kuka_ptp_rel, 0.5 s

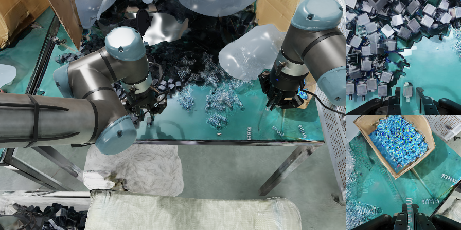R joints 106 -84 124 -130 -90 -112, 390 -227 84, 0 0 -100, -78 -62 0, 10. L joints 33 -74 120 -135 -90 122, 375 136 40, 0 0 -100, 0 -100 0, 28. Camera -1 -10 716, 49 9 -87, 5 -100 -7

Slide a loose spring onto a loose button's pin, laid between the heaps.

R: GRIP(0.0)
L: PTP_REL {A1 -0.01, A2 -2.35, A3 -1.37, A4 3.72, A5 0.00, A6 -0.01}
L: GRIP(28.2)
